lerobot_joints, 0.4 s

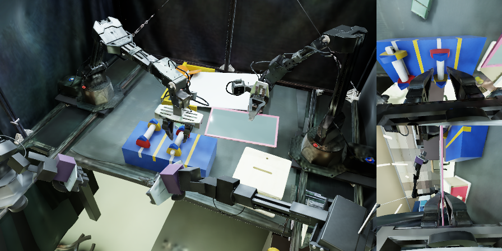R joints -34 6 45 63 97 -58, -59 -211 161, -97 12 -19, 19 0 -98, 3. L joints -21 32 -27 -1 83 -115, -197 -2 117, -1 1 -100, 5 -100 -1, 35. Camera -799 -279 800, 68 27 -68, 37 -93 0
{"right_j1.pos": -34.5, "right_j2.pos": 6.3, "right_j3.pos": 44.8, "right_j4.pos": 62.8, "right_j5.pos": 96.6, "right_j6.pos": -58.1, "right_grip.pos": 5, "left_j1.pos": -20.9, "left_j2.pos": 32.1, "left_j3.pos": -26.5, "left_j4.pos": -0.9, "left_j5.pos": 83.1, "left_j6.pos": -114.9, "left_grip.pos": 57}

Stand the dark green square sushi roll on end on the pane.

{"right_j1.pos": -34.5, "right_j2.pos": 6.3, "right_j3.pos": 44.8, "right_j4.pos": 62.8, "right_j5.pos": 96.6, "right_j6.pos": -58.1, "right_grip.pos": 0, "left_j1.pos": -18.8, "left_j2.pos": 24.9, "left_j3.pos": -24.8, "left_j4.pos": 3.5, "left_j5.pos": 88.4, "left_j6.pos": -105.1, "left_grip.pos": 99}
